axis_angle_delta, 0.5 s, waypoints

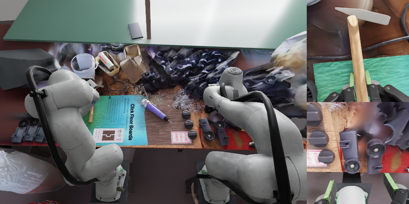R 319 -313 194, -17 -3 -99, 19 -98 0, 87. L 510 507 31, 30 3 -95, 8 -100 0, 21. Camera -120 40 1146, 48 2 -88, 2 -100 -1

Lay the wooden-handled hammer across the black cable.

right position: 0.0 0.1 0.0; rotation: 0.02 0.93 -0.38 0.5; gripper: 8.8
left position: 0.2 0.0 -0.8; rotation: -0.11 -0.97 0.23 0.4; gripper: 0.4
